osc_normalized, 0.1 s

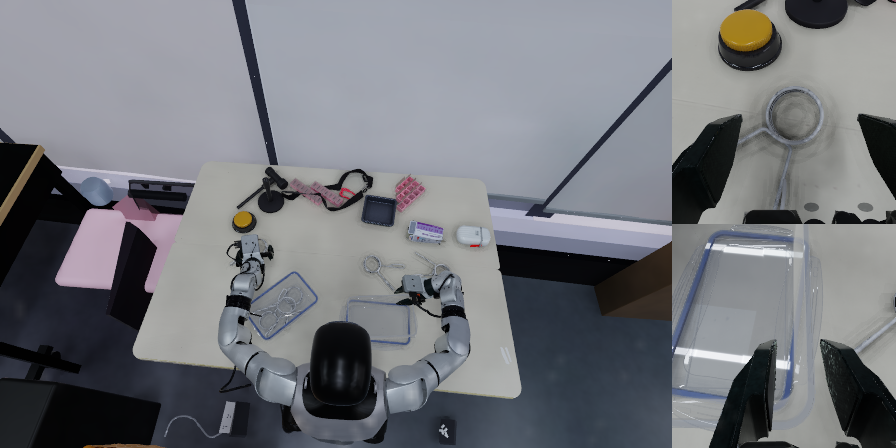R 287 -164 64, -11 73 -67, 99 13 -2, 30. L 424 294 68, 81 12 -58, 15 -99 1, 80. Camera -98 10 1175, 49 3 -87, 6 -100 1

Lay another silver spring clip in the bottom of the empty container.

[0.000, -0.002, 0.000, 0.000, 0.000, 0.000, 0.26, 0.000, 0.000, 0.000, 0.000, 0.000, 0.000, -0.96]
